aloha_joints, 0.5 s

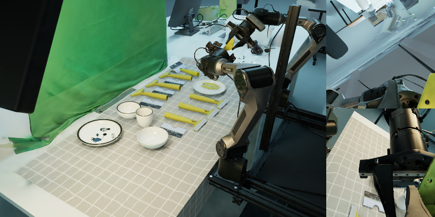R joints 23 62 -60 62 56 -111, 166 -29 357, 12 94 -32, 82 8 56, 28. L joints -35 70 -48 -98 47 -37, 189 -27 321, 14 -99 -8, 83 8 56, 56. Camera -250 1087 746, 48 -71 -52, -83 -56 0
[-0.611, 1.217, -0.835, -1.714, 0.819, -0.640, 0.56, 0.405, 1.088, -1.050, 1.085, 0.978, -1.936, 0.28]

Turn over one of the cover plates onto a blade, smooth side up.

[-0.613, 1.216, -0.846, -1.706, 0.819, -0.647, 0.57, 0.405, 1.088, -1.050, 1.085, 0.978, -1.936, 0.22]
